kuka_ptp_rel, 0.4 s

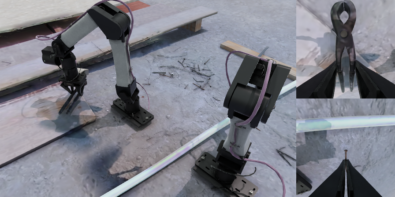R joints 9 73 45 -53 0 -66, 224 -190 88, 17 2 -99, 95 -25 16, 2. L joints 119 93 57 -54 0 87, -125 460 58, 1 -1 -100, 53 -85 1, 39. Camera -478 -351 713, 54 54 -64, 71 -71 0

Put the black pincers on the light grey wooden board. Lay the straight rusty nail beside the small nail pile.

R: PTP_REL {A1 -15.06, A2 -0.70, A3 -0.42, A4 -0.11, A5 0.00, A6 -9.15}
R: GRIP(0.0)
L: PTP_REL {A1 6.38, A2 6.47, A3 7.49, A4 -0.92, A5 0.08, A6 -5.97}
L: GRIP(0.0)
